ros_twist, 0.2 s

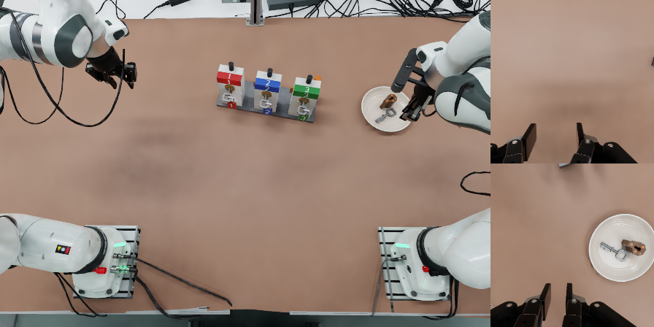R 370 -430 264, 0 -1 -100, 86 -51 1, 22. L 480 427 264, 0 1 -100, -1 -100 -1, 50. Camera -43 32 1043, 32 2 -95, 0 -100 -2

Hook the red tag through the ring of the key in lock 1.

right_twist: {linear: {x: 0.000, y: 0.000, z: 0.000}, angular: {x: 0.00, y: 0.00, z: 0.00}}
right_gripper: {position: 0.022}
left_twist: {linear: {x: -0.001, y: -0.001, z: 0.003}, angular: {x: 0.00, y: 0.00, z: 0.00}}
left_gripper: {position: 0.050}
